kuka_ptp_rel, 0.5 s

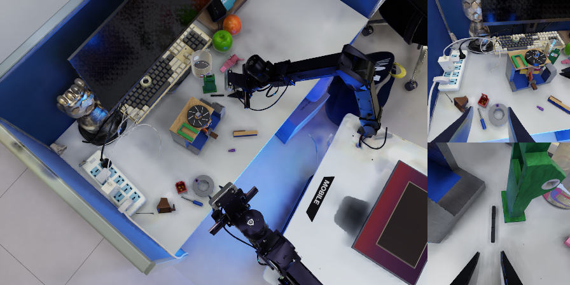R joints 9 116 69 2 -16 -17, 496 -177 32, 60 37 -71, 52 -85 0, 21. L joints -18 57 56 -24 0 0, 336 208 292, 86 -26 -44, -29 -96 1, 36. Camera 269 337 1332, 14 -23 -96, -86 -50 0

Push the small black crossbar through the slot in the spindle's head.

R: PTP_REL {A1 0.86, A2 3.59, A3 2.47, A4 1.37, A5 1.00, A6 1.03}
R: GRIP(21.2)
L: GRIP(37.1)
